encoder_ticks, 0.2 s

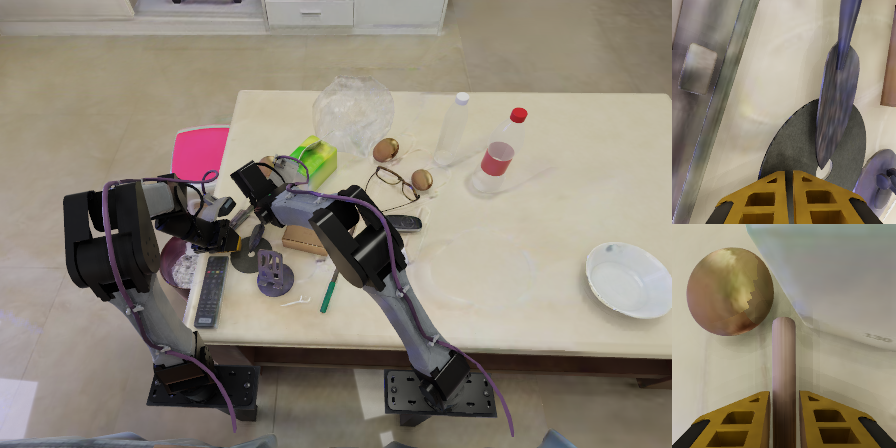R joints 47 136 98 -11 27 56, 457 140 25, 73 11 -67, -19 -92 -35, 11. L joints 16 107 58 -45 36 24, 305 215 14, 11 -58 -81, -16 -81 56, 0. Camera -134 -48 822, 53 3 -85, 3 -100 -2
2577,3594,3159,1924,2354,2688,11,2227,3263,2707,1541,2459,2322,0

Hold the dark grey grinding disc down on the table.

2577,3603,3159,1915,2352,2692,26,2225,3277,2707,1554,2434,2325,0
